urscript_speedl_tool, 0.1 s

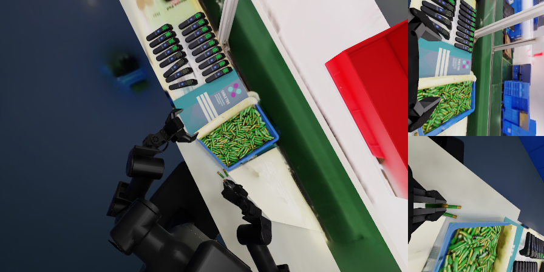R 115 1160 -176, -39 81 44, 63 -11 77, 10. L -51 978 113, 67 57 47, 56 2 -83, 107. Camera 1215, 0 100 5, 100 0 0

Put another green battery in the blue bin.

speedl(in_tool([0.035, 0.017, -0.034, -0.03, 0.04, -0.03]), a=5) # right
rq_move(255) # right
speedl(in_tool([0.000, 0.000, 0.000, 0.00, 0.00, 0.00]), a=5) # left
rq_move(0) # left
